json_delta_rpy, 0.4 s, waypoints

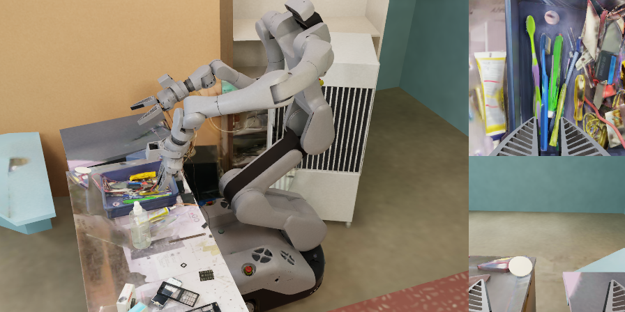R 464 -230 180, 93 0 -37, 0 -100 1, 119. L 478 170 98, 26 -27 -93, -13 -96 24, 21. Base. Camera 796 1662 1254, -31 -76 -56, -93 38 0

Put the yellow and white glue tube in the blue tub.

{"right": {"position": {"x": 0.0, "y": 0.0, "z": 0.1}, "rotation": {"roll": 0.0, "pitch": 0.0, "yaw": -0.3}}, "left": {"position": {"x": -7.7, "y": 73.1, "z": -8.5}, "rotation": {"roll": -12.1, "pitch": 1.5, "yaw": 7.3}, "grip": 0.28}, "base": {"forward": -0.3, "left": 0.4, "turn_left": 0.0}}
